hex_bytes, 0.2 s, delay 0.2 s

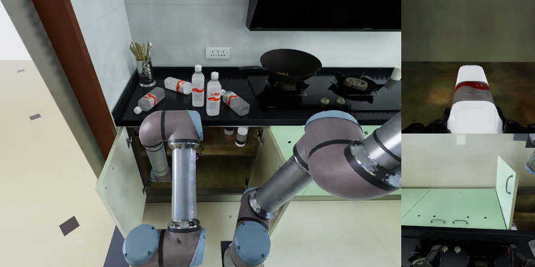R 539 186 411, 10 87 49, -99 10 3, 88. L -73 866 942, -2 36 93, 100 0 2, 59. Camera 583, 1 66 75, 100 -1 0

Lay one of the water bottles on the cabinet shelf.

800800800800800800000803802804800800800C75
